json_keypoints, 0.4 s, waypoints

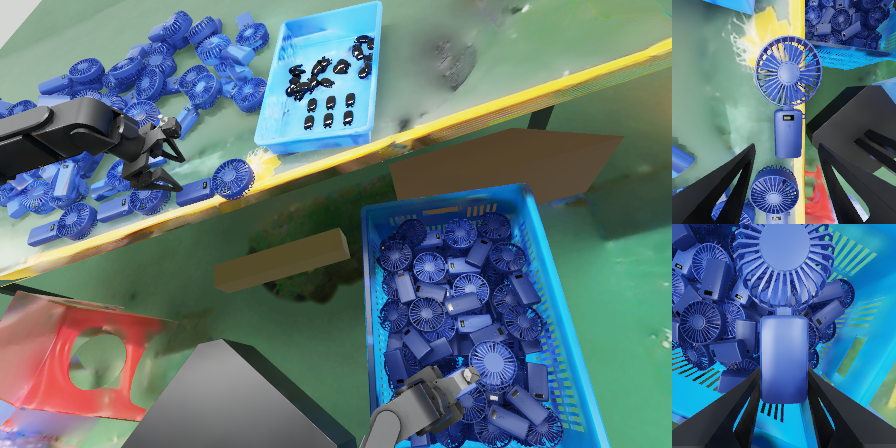R 458 -402 -277, 31 -15 -94, -44 -90 0, 47. L 506 208 89, 15 -15 -98, -72 -70 0, 71. Camera 454 -407 561, 21 46 -86, 56 -78 -28
{"right": {"points": [421.0, -383.7, -164.3, 473.3, -372.2, -276.7, 443.6, -432.2, -276.8]}, "left": {"points": [488.2, 226.4, 206.0, 473.9, 176.6, 88.6, 539.0, 240.1, 89.0]}}

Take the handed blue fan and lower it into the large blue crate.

{"right": {"points": [419.8, -402.2, -225.1, 460.7, -410.6, -338.1, 451.0, -430.4, -338.1]}, "left": {"points": [491.4, 218.1, 162.3, 476.9, 167.6, 45.0, 542.2, 233.0, 45.1]}}
